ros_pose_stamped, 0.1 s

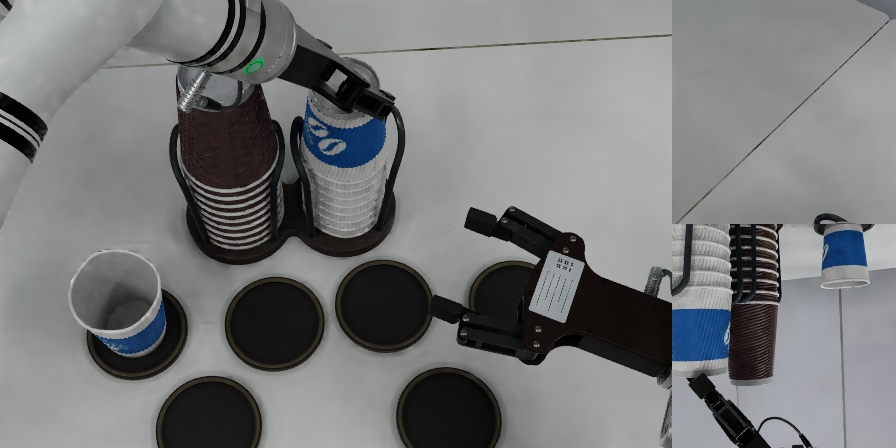R 354 -52 248, 47 88 0, -88 47 0, 63. L 539 12 220, 38 -45 -81, -77 -64 0, 63. Camera 110 57 782, 47 -4 -88, -8 -100 0
right_pose: {position: {x: 0.3541, y: -0.0519, z: 0.2483}, orientation: {x: -0.363, y: 0.608, z: 0.362, w: 0.606}}
right_gripper: {position: 0.0629}
left_pose: {position: {x: 0.5391, y: 0.0118, z: 0.2203}, orientation: {x: 0.861, y: -0.402, z: 0.281, w: 0.131}}
left_gripper: {position: 0.0633}

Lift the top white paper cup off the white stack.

right_pose: {position: {x: 0.3541, y: -0.0520, z: 0.2484}, orientation: {x: -0.363, y: 0.608, z: 0.362, w: 0.605}}
right_gripper: {position: 0.0635}
left_pose: {position: {x: 0.5381, y: 0.0128, z: 0.2123}, orientation: {x: 0.860, y: -0.406, z: 0.279, w: 0.129}}
left_gripper: {position: 0.0636}
